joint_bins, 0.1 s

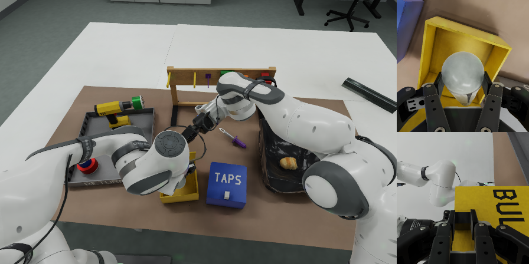R joints 17 36 16 -85 64 86 -46, 398 135 227, -73 66 -18, 31 8 -95, 23. L joints -46 -24 -5 -148 11 128 98, 311 125 142, 16 8 -98, -48 88 -1, 57. Camera 17 7 866, 58 7 -81, 10 -100 -1

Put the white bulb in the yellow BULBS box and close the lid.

128 128 128 128 128 128 128 0 129 133 128 125 130 136 126 49
